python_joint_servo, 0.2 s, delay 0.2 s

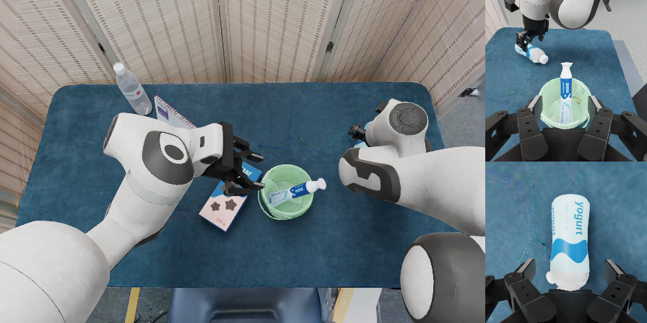R joints -1 25 -11 -126 -14 169 -9, 614 -381 90, 29 -18 -94, -54 -84 0, 85. L joints 0 -4 -17 -138 -69 128 74, 460 -31 261, 3 -77 -64, -100 -4 1, 58. Camera 223 -8 896, 38 2 -92, 1 -100 -2
right.servo_j([-0.012, 0.431, -0.193, -2.202, -0.241, 2.944, -0.163])
right.gripper.move(0.085)
left.servo_j([0.004, -0.063, -0.298, -2.400, -1.209, 2.237, 1.294])
left.gripper.move(0.058)

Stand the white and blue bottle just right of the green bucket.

right.servo_j([-0.011, 0.431, -0.194, -2.201, -0.242, 2.944, -0.161])
left.servo_j([0.027, -0.126, -0.268, -2.410, -1.153, 2.173, 1.256])
left.gripper.move(0.085)
